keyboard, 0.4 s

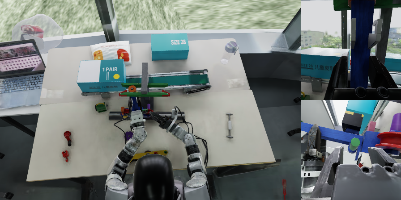R -12 959 397, -83 -17 53, -4 97 25, 38. L -87 852 435, -20 -27 94, 98 -1 20, 24. Camera 1063, -1 90 45, 100 2 0

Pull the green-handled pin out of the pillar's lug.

R> a5 r1 w2 L> w1 x24
